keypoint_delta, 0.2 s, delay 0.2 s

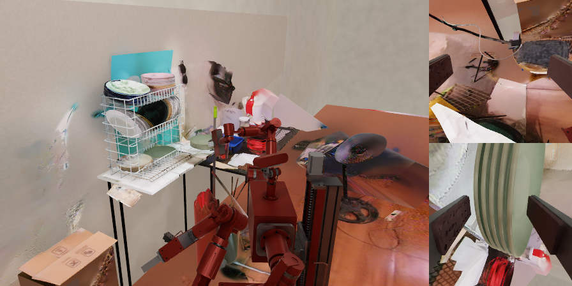R -23 751 2008, -36 45 82, -17 -89 42, 55. L -195 726 857, -74 66 8, 37 31 88, 94. Base. Head -60 15. Camera 794, 0 34 94, 100 0 0

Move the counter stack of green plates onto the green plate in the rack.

R495505512498488506502512494 L500500500500500500500500500 B500500500 E501500
